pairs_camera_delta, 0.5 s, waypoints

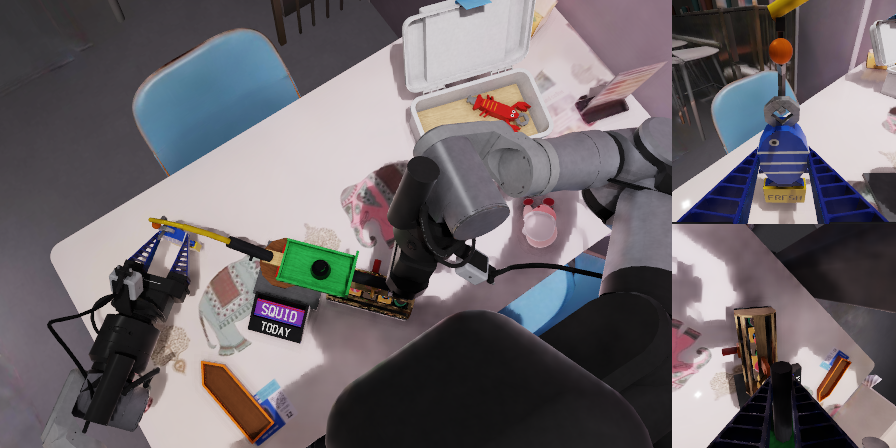R 91 100 806, -9 54 84, -24 81 -54, 19. L -286 24 897, 26 -89 39, 97 25 -6, 46. Camera 1014, 0 -24 -97

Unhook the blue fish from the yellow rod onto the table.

R: rotation rx=+0.0 ry=+0.0 rz=+0.2 grip=-15 | L: position x=-2 y=+10 z=-11 rotation rx=-10.2 ry=-3.0 rz=+0.6 grip=-14
